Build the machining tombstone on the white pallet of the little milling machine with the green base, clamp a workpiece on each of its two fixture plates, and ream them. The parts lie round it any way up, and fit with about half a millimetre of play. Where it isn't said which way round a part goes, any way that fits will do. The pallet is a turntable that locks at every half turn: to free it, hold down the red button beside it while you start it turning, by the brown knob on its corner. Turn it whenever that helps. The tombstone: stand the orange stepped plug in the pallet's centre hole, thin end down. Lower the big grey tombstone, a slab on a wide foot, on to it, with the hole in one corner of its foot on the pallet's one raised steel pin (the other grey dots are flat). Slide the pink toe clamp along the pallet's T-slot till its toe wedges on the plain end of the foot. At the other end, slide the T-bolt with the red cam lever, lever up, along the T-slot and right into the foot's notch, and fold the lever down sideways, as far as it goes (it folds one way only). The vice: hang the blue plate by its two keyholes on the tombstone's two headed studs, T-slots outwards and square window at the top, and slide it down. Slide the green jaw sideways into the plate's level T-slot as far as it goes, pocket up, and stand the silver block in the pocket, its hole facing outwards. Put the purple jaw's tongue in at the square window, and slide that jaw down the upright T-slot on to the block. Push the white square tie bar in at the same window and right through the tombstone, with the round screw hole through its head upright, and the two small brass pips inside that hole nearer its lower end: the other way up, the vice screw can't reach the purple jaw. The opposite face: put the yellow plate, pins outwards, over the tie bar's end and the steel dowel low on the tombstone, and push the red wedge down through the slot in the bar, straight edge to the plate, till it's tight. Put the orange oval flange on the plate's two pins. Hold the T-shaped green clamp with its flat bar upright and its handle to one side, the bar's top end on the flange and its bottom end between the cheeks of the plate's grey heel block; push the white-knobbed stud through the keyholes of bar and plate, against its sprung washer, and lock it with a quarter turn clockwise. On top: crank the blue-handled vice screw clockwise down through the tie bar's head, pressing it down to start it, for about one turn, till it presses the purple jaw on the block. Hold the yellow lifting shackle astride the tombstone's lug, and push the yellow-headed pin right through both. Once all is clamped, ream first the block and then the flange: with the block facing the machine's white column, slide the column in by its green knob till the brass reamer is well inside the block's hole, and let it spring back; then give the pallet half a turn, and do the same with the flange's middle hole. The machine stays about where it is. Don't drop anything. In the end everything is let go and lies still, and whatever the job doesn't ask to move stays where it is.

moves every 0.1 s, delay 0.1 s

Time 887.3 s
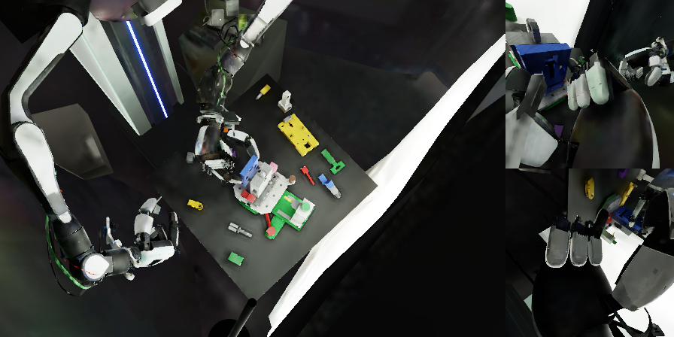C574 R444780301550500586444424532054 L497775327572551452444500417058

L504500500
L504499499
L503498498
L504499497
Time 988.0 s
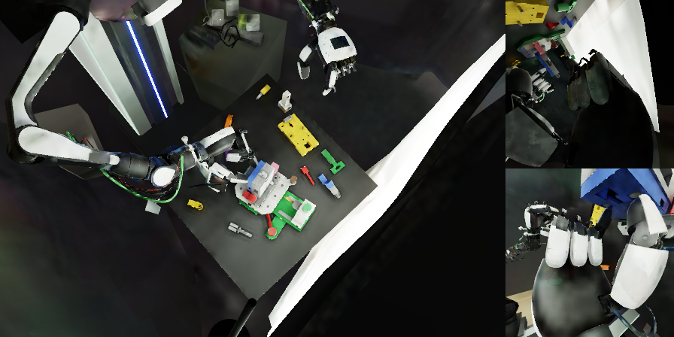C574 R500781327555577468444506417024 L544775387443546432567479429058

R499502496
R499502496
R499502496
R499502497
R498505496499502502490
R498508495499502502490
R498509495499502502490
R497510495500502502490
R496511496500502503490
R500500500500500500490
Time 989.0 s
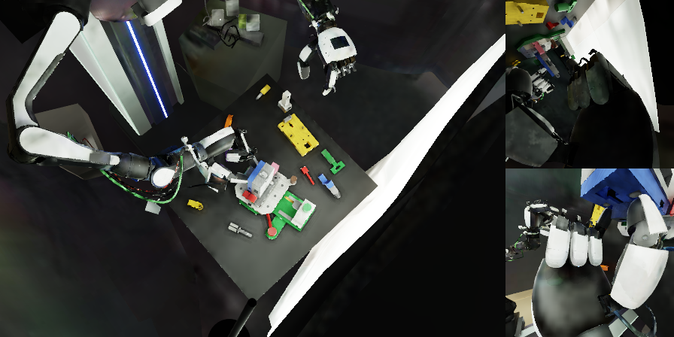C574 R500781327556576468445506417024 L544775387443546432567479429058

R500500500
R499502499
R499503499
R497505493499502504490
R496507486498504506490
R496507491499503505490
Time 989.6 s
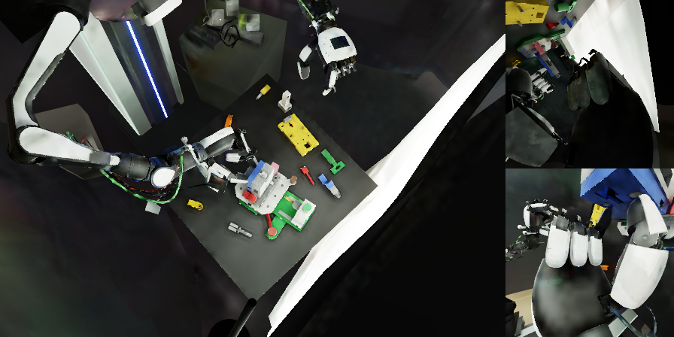C574 R500781327555577468445505416024 L544775387443546432567479429058

R495507496500502504490
R497506501501501503490
R499504506502500502490
R500504503501500501490
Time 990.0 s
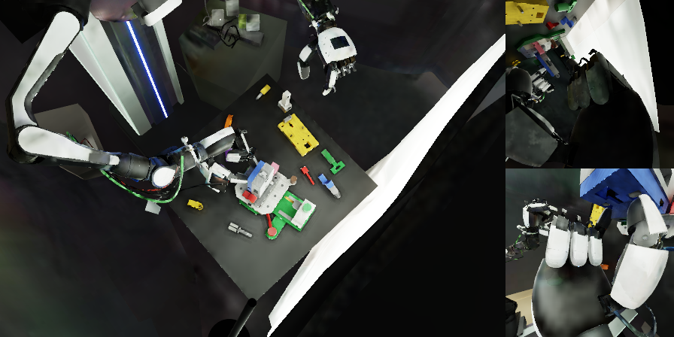C574 R500781327555578468445505417024 L544775387443546432567479429058

R501503500
R499505495499502501490
R498505491498503502490
R497506489498504503490
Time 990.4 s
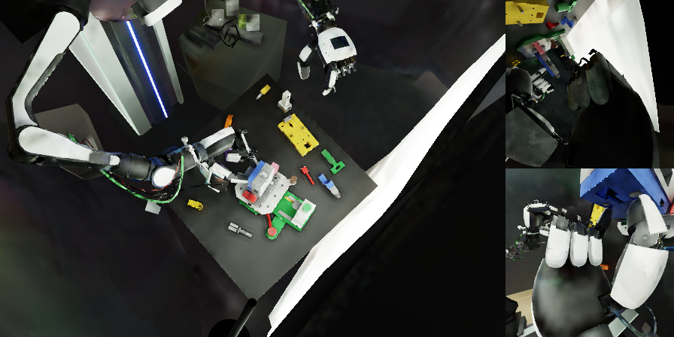C574 R500781327555577469445505417024 L544775387443546432567479429058

R496506489499504504490
R495507490499504504490
R496507493499503504490
R496508496500502503490
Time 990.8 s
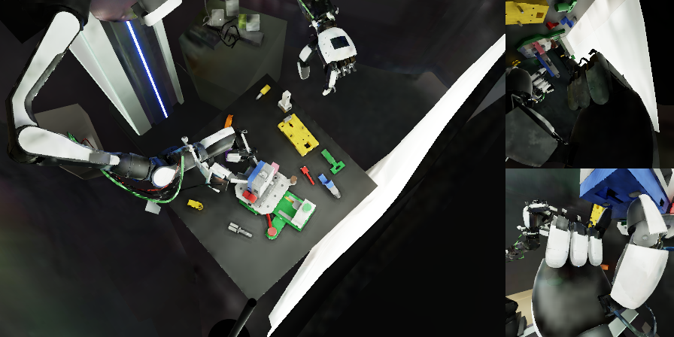C574 R500781327554578468445505417024 L544775387443546432567479429058

R497508497500502503490
R498507497500502502490
R499505497
R498505497
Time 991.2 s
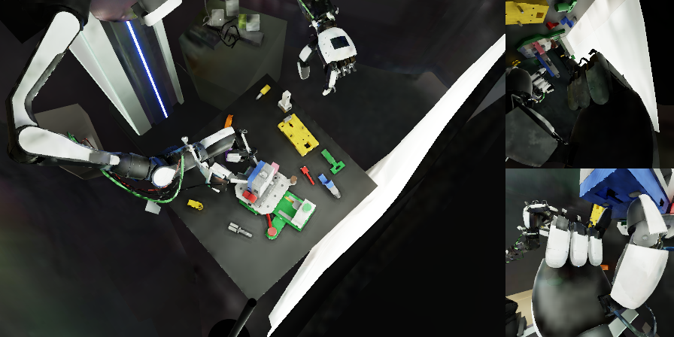C574 R500781327555578468445505417024 L544775387443546432567479429058

R498506497
R498507497
R498507496
R498507497
R498506497
R498506497
R498507497
R497507493499503503490
R496507489500504504490
R496507492500504505490
R496507496500503504490
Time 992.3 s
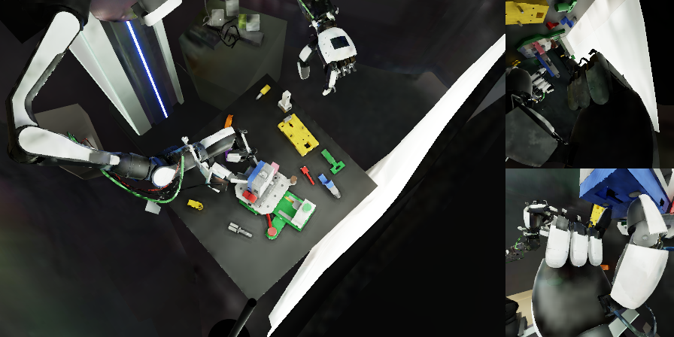C574 R500781327554578469445505417024 L544775387443546432567479429058

R497507499500501503490
R498506503501500502490
R499505500
R500504498500501501490
R499505495499502502490
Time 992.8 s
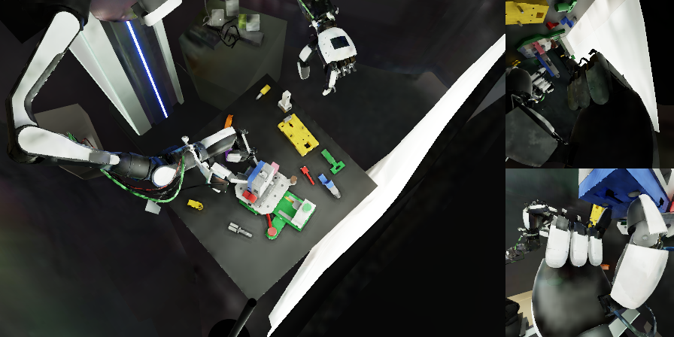C574 R500781327553579469444505417024 L544775387443546432567479429058

R498506492499503502490
R497506491499503502490
R496507492499503503490
R495507492499503504490
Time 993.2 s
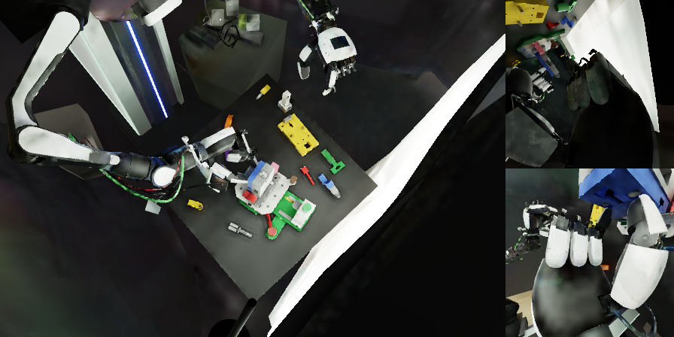C574 R500781327554578469444505417024 L544775387443546432567479429058

R496508494500503504490
R497509497500502503490
R497508496500502503490
R498506496
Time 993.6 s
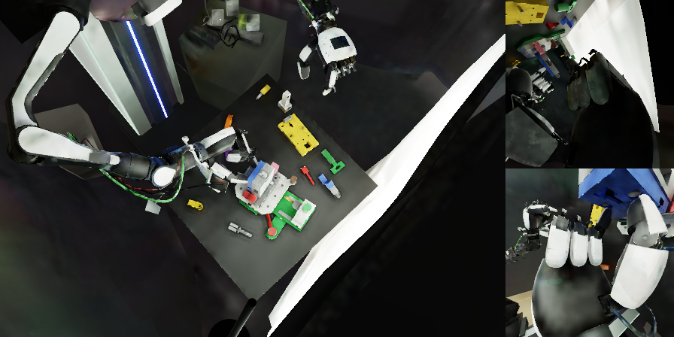C574 R500781327554578469444505417024 L544775387443546432567479429058

R498505496
R498507496
R498507496
R498507496
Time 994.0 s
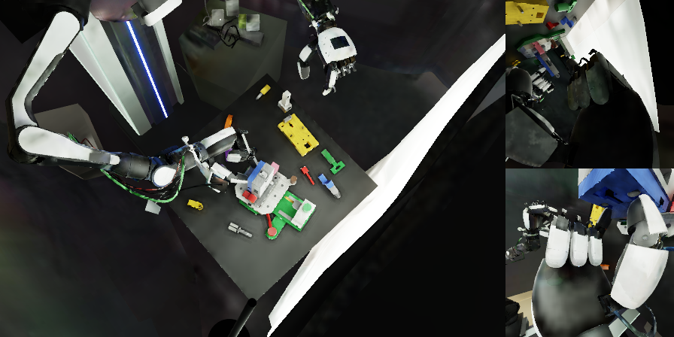C574 R500781327553579469444505417024 L544775387443546432567479429058

R498507496
R498507496
R498507496
R497507496
R498504497499501502490
R498502497
R499499498500501501490
R499497499
R499498498
R499498498
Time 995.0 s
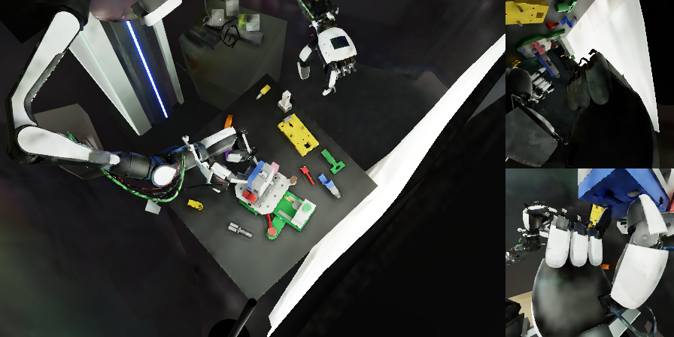C574 R500781327552580469443505418024 L544775387443546432567479429058

R499499498
R499499498
R499499499
R499499499
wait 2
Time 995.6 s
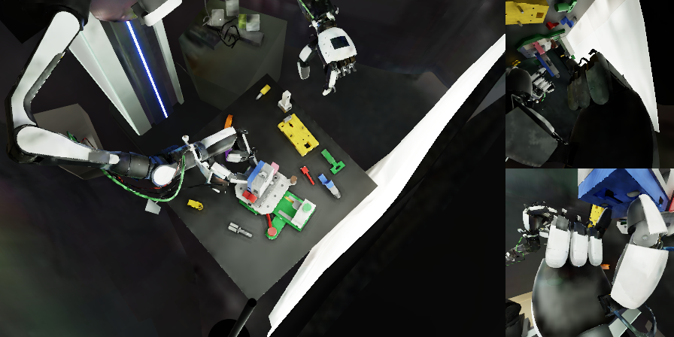C574 R500781327552580469443505418024 L544775387443546432567479429058

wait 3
R502501501
R503502501499500499490
R503501501
R503501501
